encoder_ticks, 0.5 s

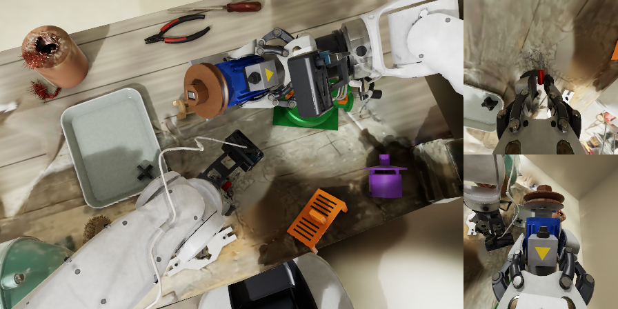R joints 30 -56 -24 -76 -27 -41 -17, 528 17 271, 14 95 -29, 88 2 48, 65. L joints -31 -54 32 -107 -13 0 -46, 408 76 40, 15 -31 -94, -88 -47 1, 11. Camera 344 107 703, 19 -11 -98, -31 -95 4
2391,1408,1777,1181,1742,1579,1855,65,1699,1438,2416,829,1896,2047,1528,11

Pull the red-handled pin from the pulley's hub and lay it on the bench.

2410,1401,1749,1182,1751,1585,1840,24,1723,1422,2426,843,1918,2048,1548,0
